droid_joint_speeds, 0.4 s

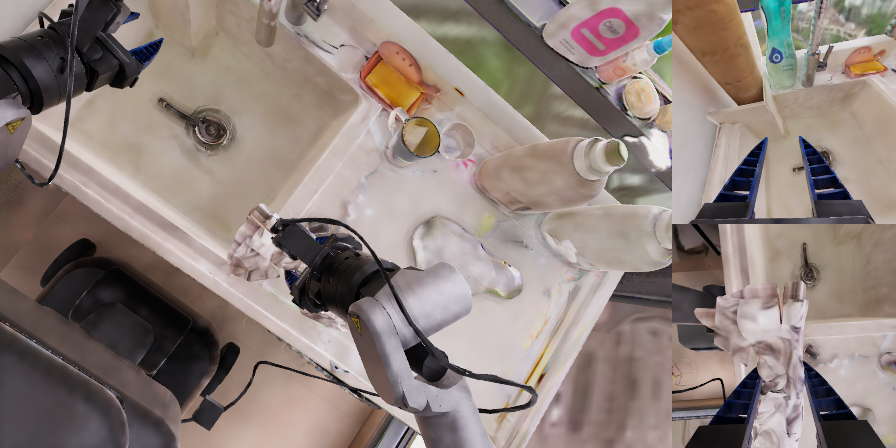R joints -60 -83 46 -124 80 -74 58, 303 -176 126, 0 32 -95, 100 -4 -1, 49. L joints -3 10 6 -138 -167 -78 -84, 440 230 110, 82 -9 -56, -14 -99 -4, 46. Camera 245 -72 848, 18 -16 -97, 58 -78 24

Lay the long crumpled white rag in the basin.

[-0.29, 0.34, 0.20, 0.00, 0.17, -0.02, 0.38, 0.92, 0.00, 0.00, 0.00, 0.00, 0.00, 0.00, 0.00, 0.55]
